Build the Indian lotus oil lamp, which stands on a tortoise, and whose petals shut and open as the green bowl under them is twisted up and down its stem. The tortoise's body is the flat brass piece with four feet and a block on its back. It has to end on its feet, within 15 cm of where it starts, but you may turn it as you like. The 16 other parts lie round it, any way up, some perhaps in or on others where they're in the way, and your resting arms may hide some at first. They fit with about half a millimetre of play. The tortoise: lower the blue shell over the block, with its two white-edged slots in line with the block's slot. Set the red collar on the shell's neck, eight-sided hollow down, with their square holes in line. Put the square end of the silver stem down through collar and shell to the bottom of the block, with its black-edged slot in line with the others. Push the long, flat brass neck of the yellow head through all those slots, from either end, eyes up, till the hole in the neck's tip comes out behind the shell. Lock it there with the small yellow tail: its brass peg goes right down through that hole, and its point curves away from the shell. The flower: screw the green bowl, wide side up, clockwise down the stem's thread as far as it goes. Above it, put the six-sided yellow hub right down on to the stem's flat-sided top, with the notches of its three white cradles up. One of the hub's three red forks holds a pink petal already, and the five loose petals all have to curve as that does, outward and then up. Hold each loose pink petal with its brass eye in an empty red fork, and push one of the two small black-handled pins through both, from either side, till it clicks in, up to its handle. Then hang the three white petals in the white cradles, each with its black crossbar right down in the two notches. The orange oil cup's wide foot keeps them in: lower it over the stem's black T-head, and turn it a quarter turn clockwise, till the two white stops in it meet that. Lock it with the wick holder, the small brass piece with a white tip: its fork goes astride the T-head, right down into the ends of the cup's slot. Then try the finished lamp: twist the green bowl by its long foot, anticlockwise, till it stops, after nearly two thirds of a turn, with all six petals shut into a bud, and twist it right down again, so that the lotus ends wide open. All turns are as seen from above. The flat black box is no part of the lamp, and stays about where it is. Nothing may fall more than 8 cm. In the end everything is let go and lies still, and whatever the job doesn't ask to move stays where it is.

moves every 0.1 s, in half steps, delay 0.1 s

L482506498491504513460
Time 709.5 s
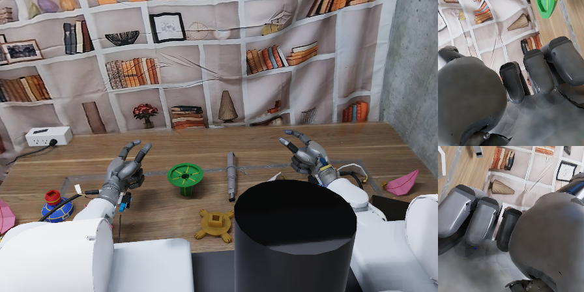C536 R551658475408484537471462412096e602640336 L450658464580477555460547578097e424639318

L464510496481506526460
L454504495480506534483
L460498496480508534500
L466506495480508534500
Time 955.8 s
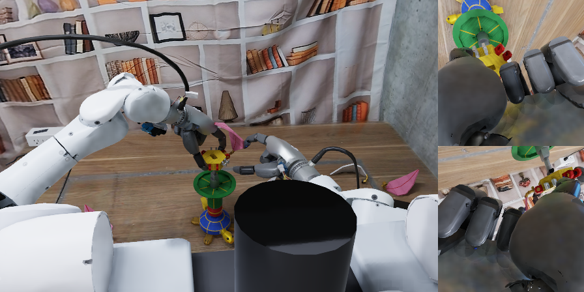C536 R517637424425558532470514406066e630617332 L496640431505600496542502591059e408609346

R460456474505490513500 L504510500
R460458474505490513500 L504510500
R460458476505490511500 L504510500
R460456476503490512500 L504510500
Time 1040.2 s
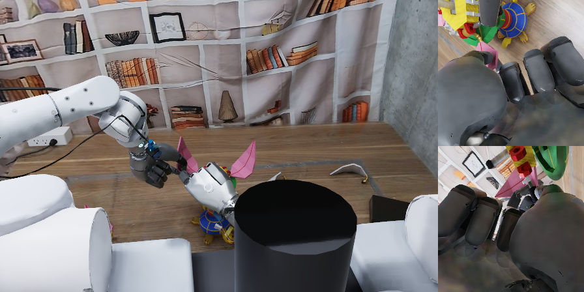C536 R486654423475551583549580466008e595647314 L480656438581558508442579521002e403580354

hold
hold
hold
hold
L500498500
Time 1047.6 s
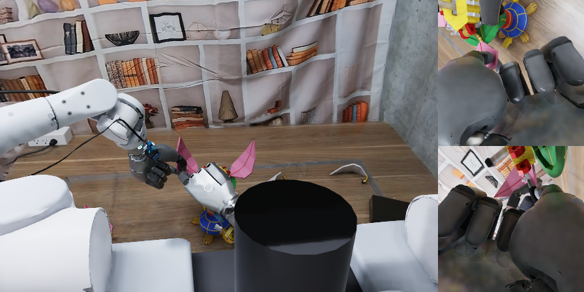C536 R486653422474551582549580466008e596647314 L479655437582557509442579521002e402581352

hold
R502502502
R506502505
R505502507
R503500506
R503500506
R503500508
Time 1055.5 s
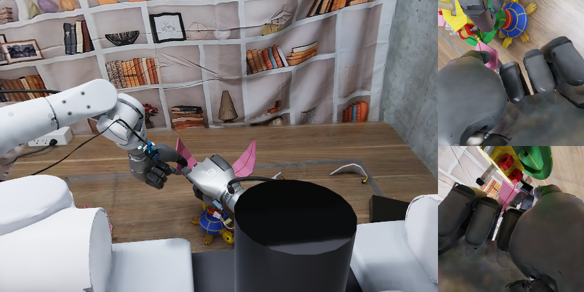C536 R486655423472572564540569440005e594647314 L479656437582557509443579522013e402581352

R497508494506504499500 L484486500
R498504496 L474478499
R498504496 L472474499
R496504496 L479480504
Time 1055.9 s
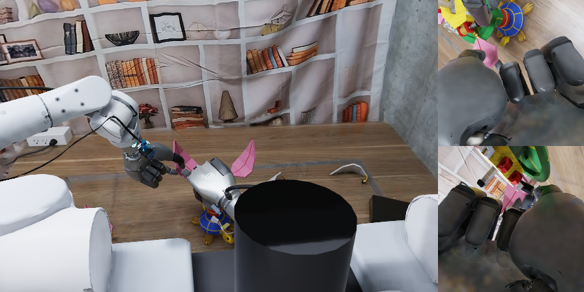C536 R486656423474569567538571441005e592648312 L476653436582557508442579521021e400579350

R496502496 L482482502
R496502496 L482484500
R498502498 L480484502
L486486503
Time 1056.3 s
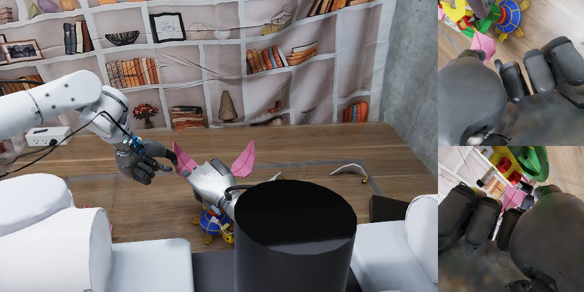C536 R486656422474569567538571441005e592648312 L472651436582557509442579521021e399578348

L488486503e493480493
L488486501e495480493
L486488501
L488490501
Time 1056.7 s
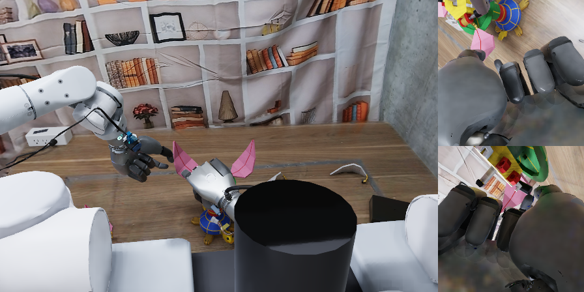C536 R486656422474569567538571441005e592648312 L469648436582557509443579521021e398575347

L494496499
hold
hold
hold
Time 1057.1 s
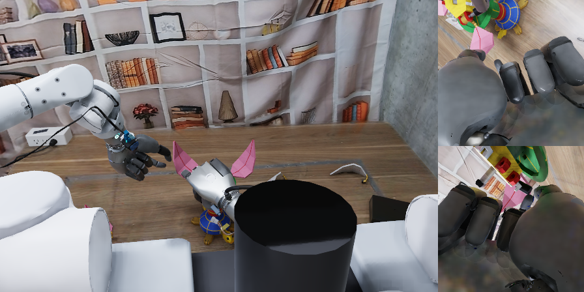C536 R486656422474570567538571441005e592648312 L468648436582557509442579521021e397574346

L486478515508514503506
L475460530515528508506
L477454530517530508500
L488462519518532506500
L495470514516534506500
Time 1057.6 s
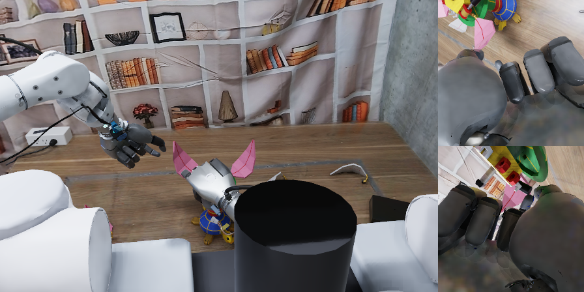C536 R486656422474570567538571441005e592648312 L464642441579561499444573540026e397572345

L497472512515532508500
L499474510515532508500
L499476510515534508500
L501480508515534508500
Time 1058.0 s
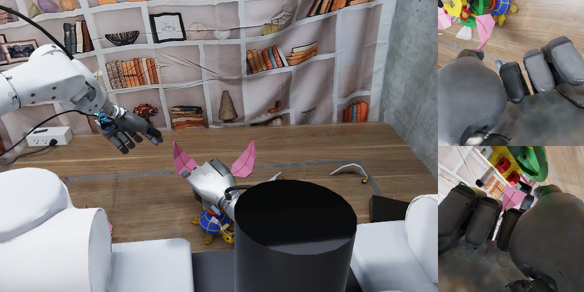C536 R486656422474570567538571441005e592648312 L463636444574567488453563561026e396570343

L501480508516532506500
L501482506516532506500
L501484506515532508500
L508486505515532508500
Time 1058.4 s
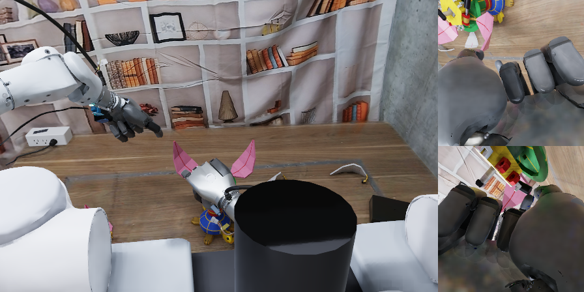C536 R486656422474570567538571441005e592648312 L464632445566572479467553578026e395569342

L512488505515532508500
L514492501515532508500
L514494499515532508500
L514494499515534508500
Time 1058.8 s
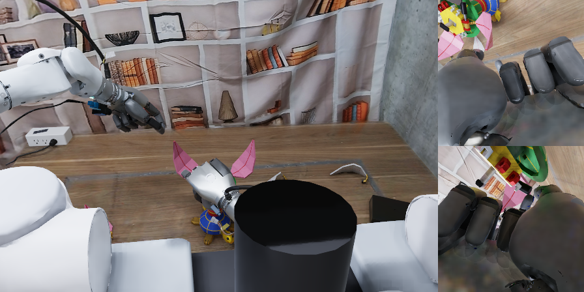C536 R486656422474570567538571441005e592648312 L466629446556579474484541590026e395569343

L514496499515534508500
L516496498515532508500
L519494496515532510500
L522496496515534510500
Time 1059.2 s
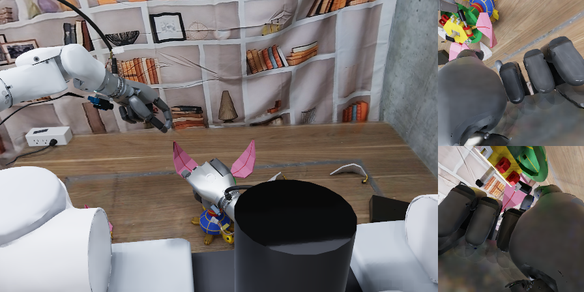C536 R486656422474570567538571441005e592648312 L469627446544585471505530595026e397569345

L525496494515534508500
L525498494515534508500
L525502492515534508500
L529504491517534508500
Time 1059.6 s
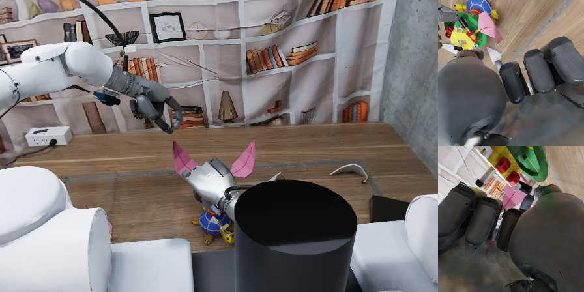C536 R486656422474570567538571441005e592648312 L474627445531591472527520594026e399569349

L529504489517532508500
L533506487515532508500
L536506485515534508500
L538508484515534508500
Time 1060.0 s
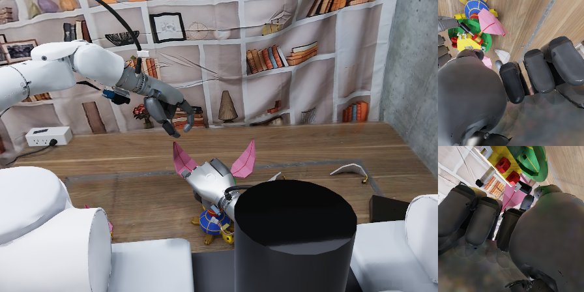C536 R486656422474570567538571441005e592648312 L480628442519595477548511587026e402570353

L538510484517534508500
L540512482517534508500
L544512478516534506500
L547514477516532506500
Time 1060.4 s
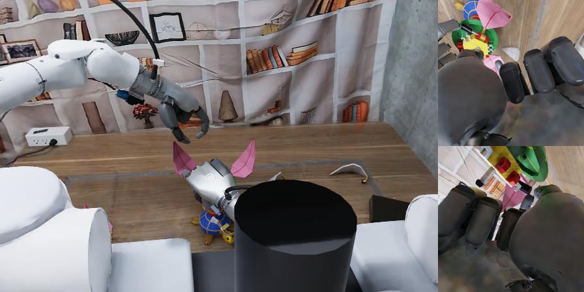C536 R486656422474570567538571441005e592648312 L487630438509599486567504574026e406570358

L542516478513528507500
L534512481510522505500
L530508483506516503500
L523510486506512503500
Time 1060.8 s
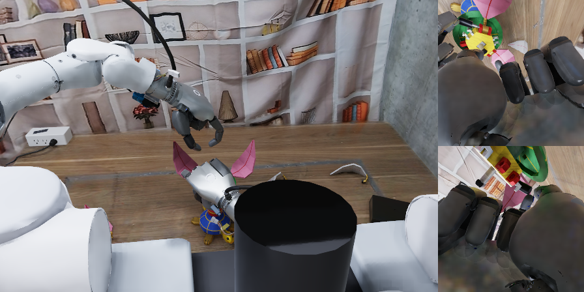C536 R486656422474570567538571441005e592648312 L494633435503600493579502561026e409570361

L522510486506512503500
L519508488504510500500
L517506490502508500500e507512507
L515506491502508502500
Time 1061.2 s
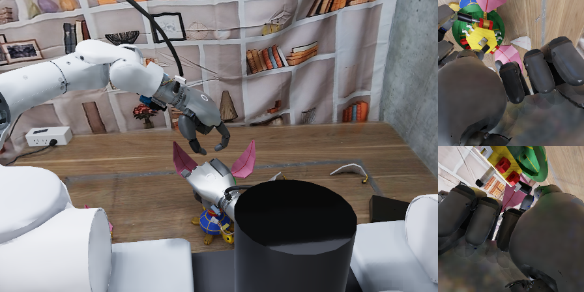C536 R486656422474570567538571441005e592648312 L498635433501600497583501556026e410571362

L515506491504508502500
L513506491504508500500
L511504493
L506502497
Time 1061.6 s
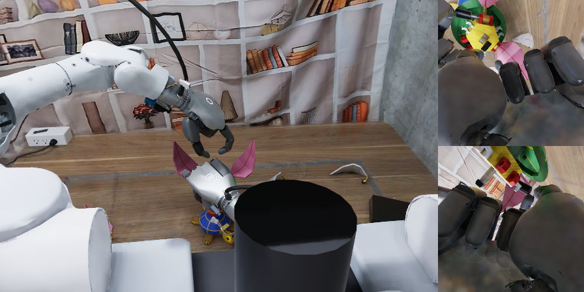C536 R486656422474570567538571441005e592648312 L500636431500600499586501552026e411572363

L504500498
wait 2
L502516498
L502530498
L500534496
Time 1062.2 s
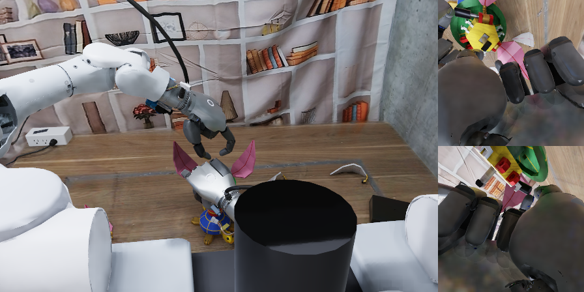C536 R486656422474570567538571441005e592648312 L501638431500600499586500551026e411573363

L500520498
L500518498
L500520498
L498518498
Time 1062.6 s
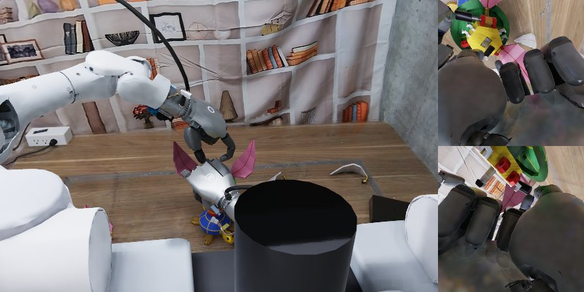C536 R486656422474570567538571441005e592648312 L501642431500600499586500551026e411575363

L498516498
L500516500
L500516500
L500514500
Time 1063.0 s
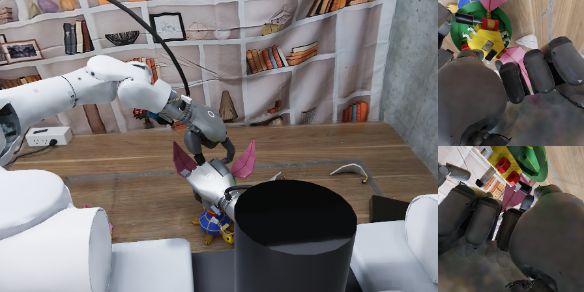C536 R486656422474570567538571441005e592648312 L501644431500600499586500551026e411576363

L502514502
L500510502500500500472
L500506500500500500472
L498504500
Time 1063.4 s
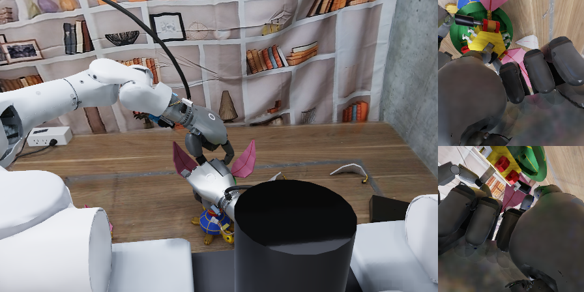C536 R486656422474570567538571441005e592648312 L501646431500600499586500551007e412577363

L498504500
L498504500
L498504500
L498504500
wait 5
R502500504500502498500
R503498508
R505498511
R509496515502502498500
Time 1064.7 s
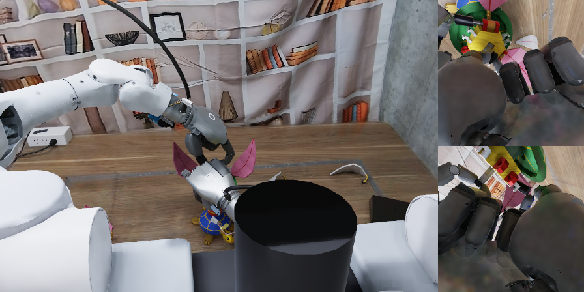C536 R486657423474570567539571441005e592648312 L501646431501600499586500551007e412577363

R511498515
R513498515
R512494517
R510492519
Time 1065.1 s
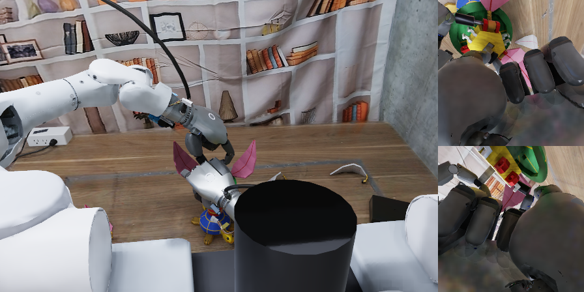C536 R486657423474570567539571441004e592648313 L501646431501600500586499551007e412577363

R510492519
R510492519
R508492519
R508494519
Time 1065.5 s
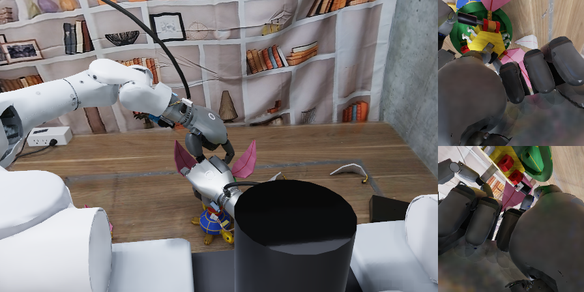C536 R486656424474570567539571441004e592648314 L501646431501600500586499551007e412577363

R512498517
R513502515
R515502516
R517502516
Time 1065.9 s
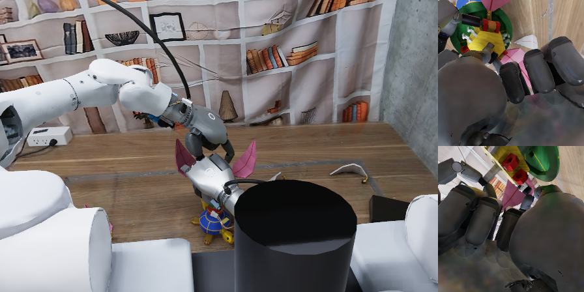C536 R486655426474569567539571442004e592648315 L501646431501600500586499551007e412577363

R516502518
R518502518
R516502518
R516502518
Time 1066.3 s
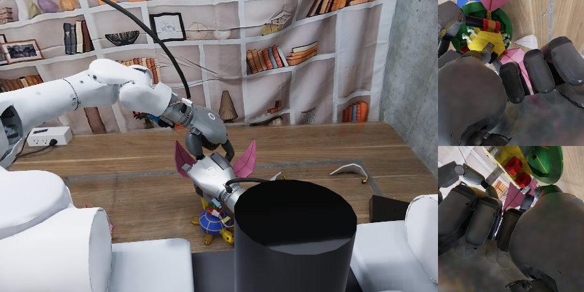C536 R487655426474569567539571442004e592648315 L501646431501600500586499551007e412577363

R515504516
R513504513
R513504513
R513504513
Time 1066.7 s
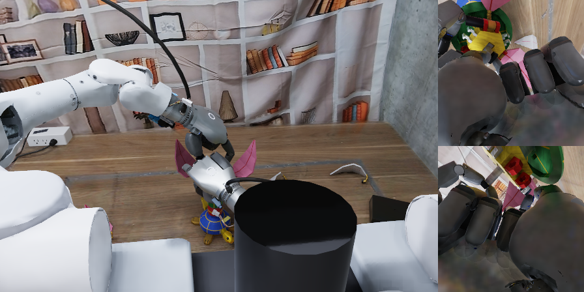C536 R486655427474569567539571442004e592648316 L501646431501600500586499551007e412577363

R513504513
R513504513
R513504513
R513504513
R515504514
R515504512
R515504516
R516504518
R518504520
R520504520 L498502498
R500500500500500500500 L498502496
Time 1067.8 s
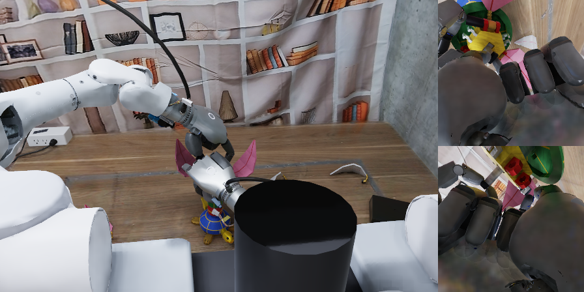C536 R486655427473569567539571442004e592648316 L501646431501600500586499551007e412577363

L498502496
L498502496
hold
R493500489
R483500474
R484492460
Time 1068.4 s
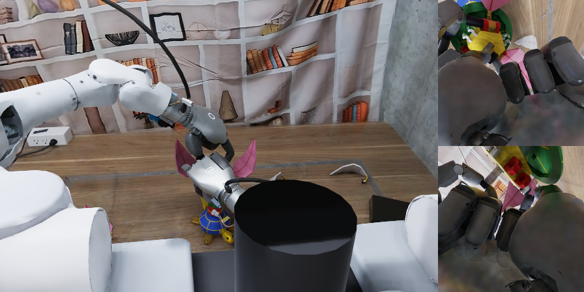C536 R486655426474569567539571442004e592648315 L501646431501600500586499551007e412577363

R487480450
R495466447 L498502498500502502525
R498458443 L498502498500502502525
R498470464 L500486500500500500517
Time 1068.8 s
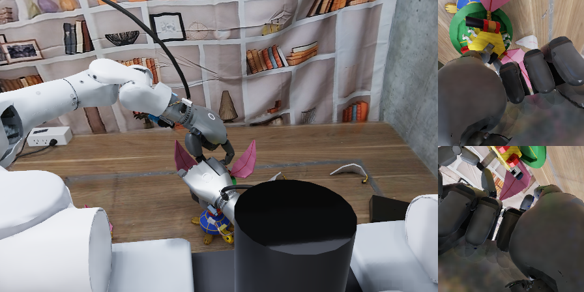C536 R485652417475570567539571441004e592648310 L501647431500600499586500551017e412577363

R495486485 L505460507
L503450508
L503450508
L503462506
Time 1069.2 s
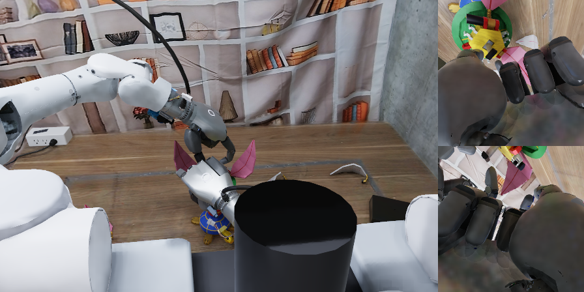C536 R484649414474569567539571442004e593648308 L501643431500600498586501551026e412575363

L504468504
L502470502
L502470502
L504470502
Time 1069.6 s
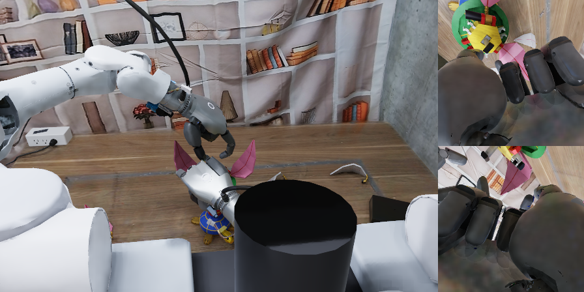C536 R484649414474569567539571442004e593648308 L501638431500600499586501551026e411573363

L504472502
L504472502
L504474502
L504480502
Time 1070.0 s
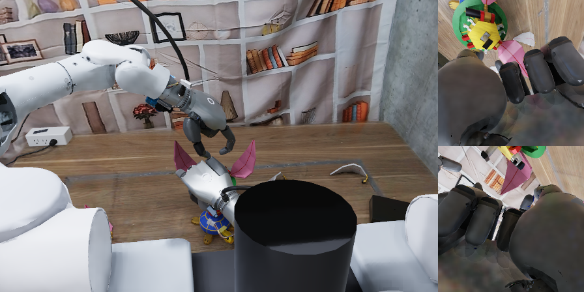C536 R484649414474569567539571442004e593648308 L501635431500600499586501551026e411572363

L504486504
L504488502
L504488502
L504488504
L504488504
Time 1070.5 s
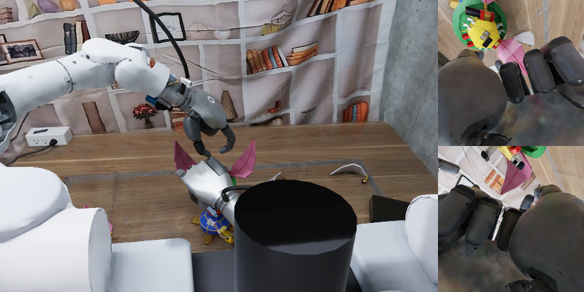C536 R484649414474569567539571442004e593648308 L501634431500600499586501551026e411571363

L502492502
L502496502
hold
hold
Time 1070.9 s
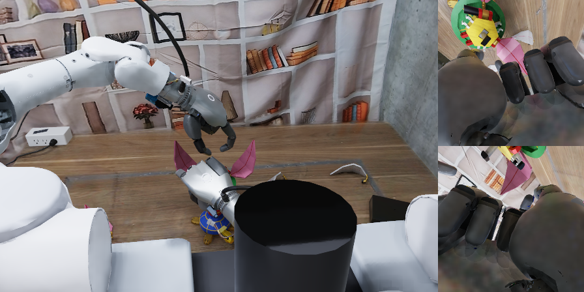C536 R484649414474569567539571442004e594647308 L501633431500600499586500551026e411571363

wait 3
R530496505494500501500 L491486513498488500496
R559494512487500505500 L481474528496476500500
R568488521491504505500 L476474534496476500500
R568486519491504505500 L473482533496474500500
R571488513487502505500 L468488537496470500500
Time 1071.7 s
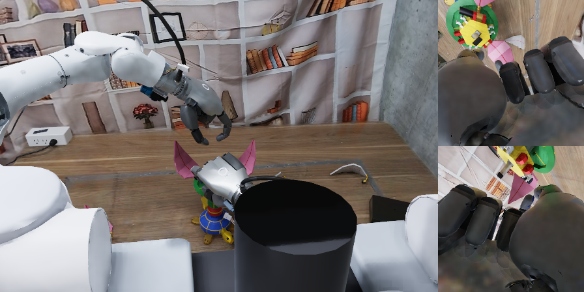C536 R494649415471574561537568436004e601645308 L498628436502600497578501562025e409569362

R565488517492504503500 L469494529496476500500
R565486517492504503500 L469498525494476499500
R569490513487502505500 L463500528494470499500
R565488517492504503500 L465502525494476499500
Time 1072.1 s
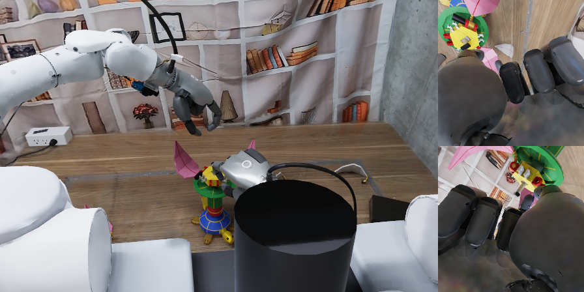C536 R506648417469578554534562430004e610640306 L492626443504600494565502576025e407569359

R565488515492504503500 L464504520494476499500
R569492511487502505500 L455508526492470501500
R561492514492502503500 L460508520494476501500
R533492511 L458514516494474501500
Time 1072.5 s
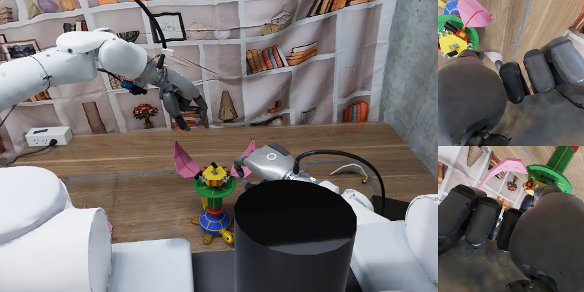C536 R518646419466581547531557424004e618634305 L485626448506599491549505587025e405569357

R510496505 L446522519492466501500
L432528519490462501500
L430530515490462499500
L457524506492478499500
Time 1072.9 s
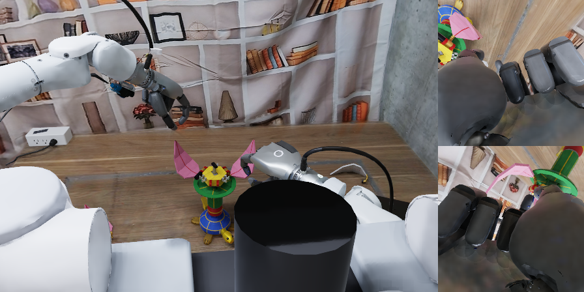C536 R521646419467582547531557424004e619633305 L474629453509599488527509596025e402569353

L458526500492480501500
L445532503492472501500
L452528501492476501500
L452532495492476501500
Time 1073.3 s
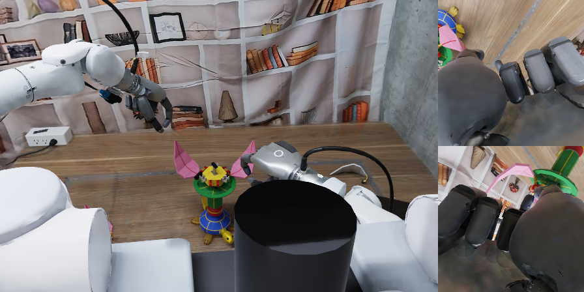C536 R521646419467581547531557424004e619633305 L464633455511598485510514599025e400570351

L444536494492472501500
L448536495492476501500
L451538491492478501500
L445540488492474501500
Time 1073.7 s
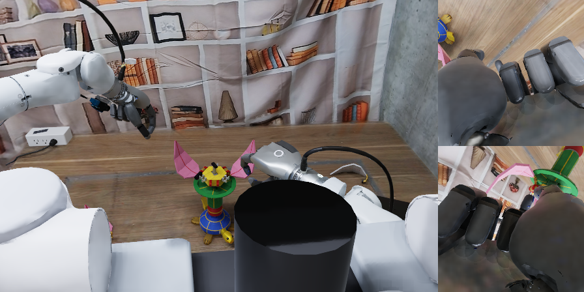C536 R521646420467581547531557424004e619633305 L454638455514598483493518598025e398571348

L445538486492474501500
L449540483492476501500
L447544483492474501500
L445546482492476501500e491522485
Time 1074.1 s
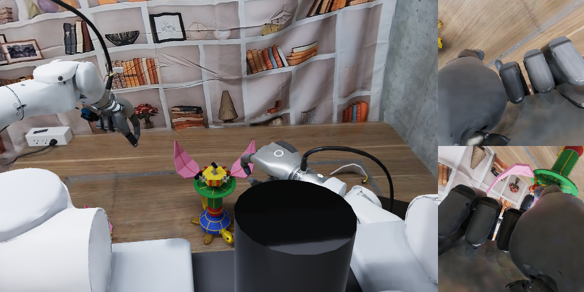C536 R521646420467581547531557424004e619633305 L443645453516597481475522594025e397573345

L448546479492476501500e492522483
L446548476492474499500
L446546474492474499500
L446546473492476501500
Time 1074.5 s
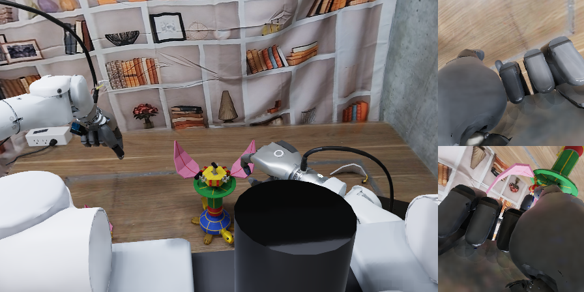C536 R521646420467581547531557424004e619633305 L432653450520596480459527587025e395576342

L449550471494476501500
L447554469492474501500
L466538476494484501500
L468536477494486501500
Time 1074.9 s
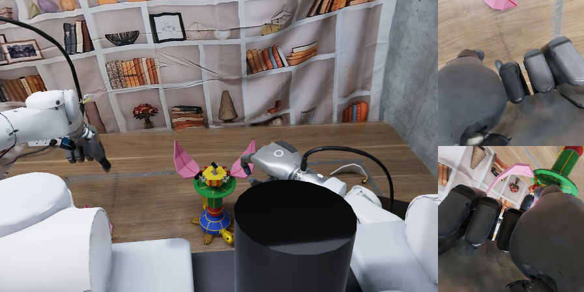C536 R521646420467581547531557424004e619633305 L423661445523595480445530578025e394578340

L456544474494480501500
L451550469494476501500
L466536476494484501500
L476532479496490502500
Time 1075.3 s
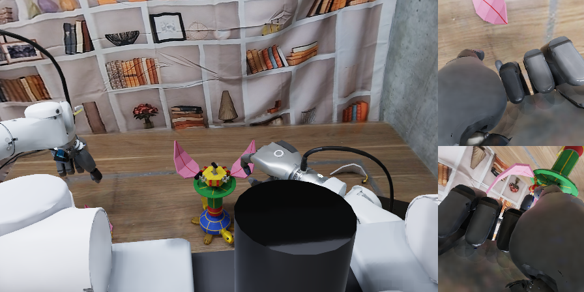C536 R521646420467581547531557424004e619633305 L416668441525595480435532569025e394580339

L478530482498490502500
L480532480496490502500
L483526484496490500500
L485522488498492500500
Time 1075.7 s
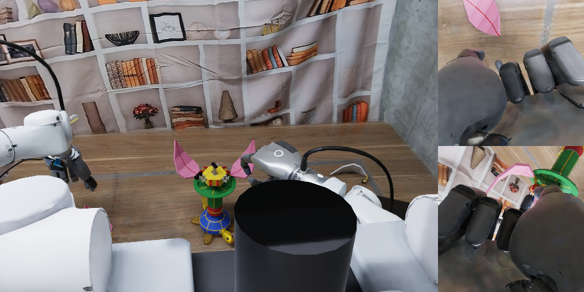C536 R521646420467581547531557424004e619633305 L412673438526595480430532564025e394582338

L487516491
L489514491498496502500
L489514491498494500500
L489516491498494500500
